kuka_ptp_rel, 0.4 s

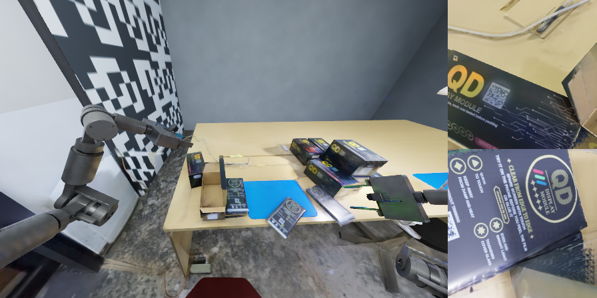R joints 141 -54 107 81 54 -114 78, 396 -555 130, 52 41 -75, 82 0 57, 74. L joints -148 -83 119 -104 -38 93 -3, 555 185 319, 62 -50 -61, -69 -71 -12, 74. Torso joints 166. Base. Camera 54 1 609, 83 0 -56, 1 -100 0

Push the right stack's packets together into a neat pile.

SET_base({forward 11.9, left 3.1, turn_left 0.00})
